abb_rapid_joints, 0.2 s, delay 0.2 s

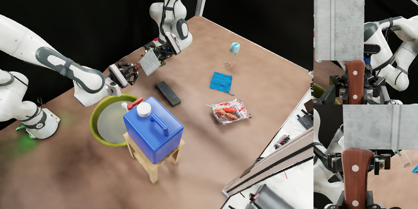R joints 48 -2 6 -144 136 122 -122, 246 47 315, -1 100 -6, 82 -2 -57, 28. L joints -54 -17 20 -163 -119 108 118, 261 97 345, -1 -100 9, -81 7 59, 62. Camera 842 -366 1004, -41 39 -82, 68 73 0
T_ROB_R: MoveAbsJ [48.5,-1.8,6.1,-144.5,136.3,122.4,-121.9], vmax, fine, tool0;
T_ROB_R: g_MoveTo 27.7;
T_ROB_L: MoveAbsJ [-54.4,-17.4,20.1,-162.9,-119.0,107.6,118.2], vmax, fine, tool0;
T_ROB_L: g_MoveTo 61.9;

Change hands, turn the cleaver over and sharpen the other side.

T_ROB_R: MoveAbsJ [48.4,-1.8,6.1,-143.7,136.3,122.2,-122.3], vmax, fine, tool0;
T_ROB_R: g_MoveTo 0.0;
T_ROB_L: MoveAbsJ [-54.2,-15.3,19.7,-161.6,-119.5,106.9,119.3], vmax, fine, tool0;
T_ROB_L: g_MoveTo 61.3;
